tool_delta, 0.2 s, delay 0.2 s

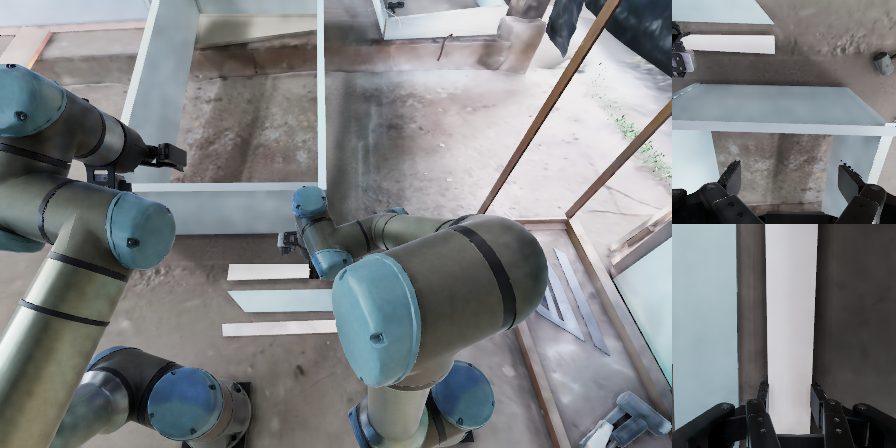R -55 915 460, 0 100 0, -1 0 100, 41. L -339 509 472, -1 86 50, -100 1 -3, 88. Camera 936, 0 83 56, 100 0 0

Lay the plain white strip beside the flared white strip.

R499500505500500500460
